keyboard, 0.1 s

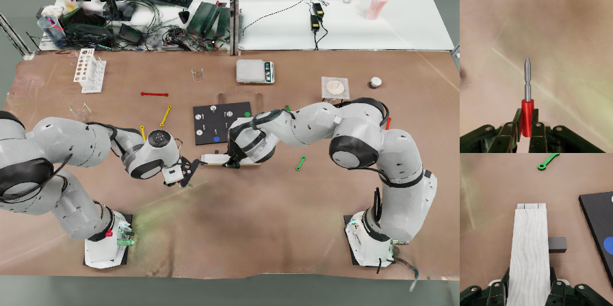R -26 1271 608, -61 79 -1, 0 1 100, 45. L -219 1197 489, 0 100 1, -44 1 -90, 14. Camera 1286, 0 89 45, 100 0 0

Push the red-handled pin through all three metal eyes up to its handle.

R> x41 L> d3 q4 x14
